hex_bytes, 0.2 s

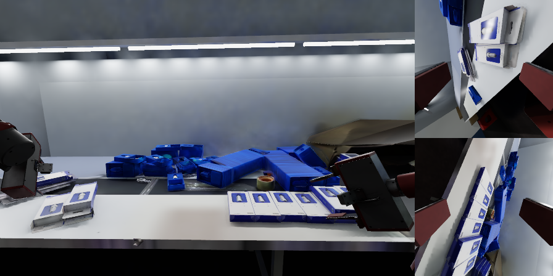R 310 256 491, -50 50 71, -30 -87 41, 92. L -535 233 589, -31 66 69, 27 75 -60, 92. Base. Camera 432, 0 18 98, 100 1 0

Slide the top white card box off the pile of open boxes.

8008008008008008000378A17459778C17F0799014800800800
